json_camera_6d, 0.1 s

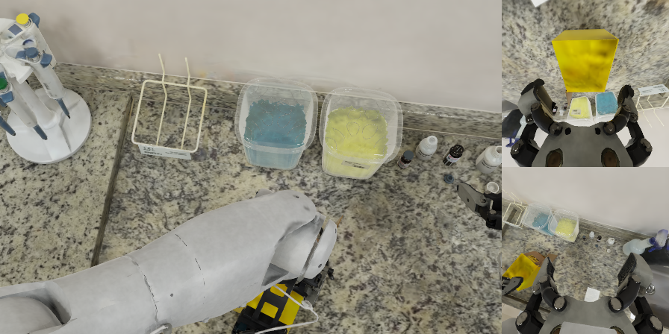R 341 15 784, -13 -54 83, 99 -15 6, 120. L 41 165 900, 0 36 93, -91 -39 15, 120. Camera 1059, 0 -36 -93
{"right": {"position": [0.341, 0.015, 0.784], "rotation": [-0.099, -0.829, -0.550, 0.986, -0.155, 0.057], "gripper": 0.120}, "left": {"position": [0.041, 0.165, 0.900], "rotation": [-0.421, 0.844, -0.331, -0.907, -0.393, 0.151], "gripper": 0.120}}

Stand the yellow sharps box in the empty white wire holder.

{"right": {"position": [0.341, 0.015, 0.784], "rotation": [-0.099, -0.829, -0.550, 0.986, -0.155, 0.057], "gripper": 0.120}, "left": {"position": [0.041, 0.168, 0.910], "rotation": [-0.419, 0.846, -0.331, -0.908, -0.391, 0.151], "gripper": 0.120}}
